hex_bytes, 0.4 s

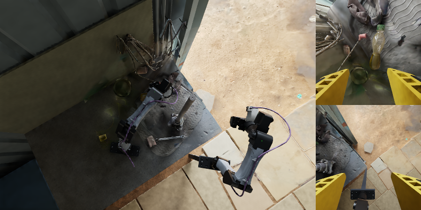R 468 1028 137, 8 88 46, 99 -2 -14, 93. L -15 1175 341, -9 92 38, 24 40 -89, 77. Camera 1340, 0 98 21, 100 0 0

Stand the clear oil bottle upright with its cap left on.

8008008008008008000008D47B0A1D6DB70785C303
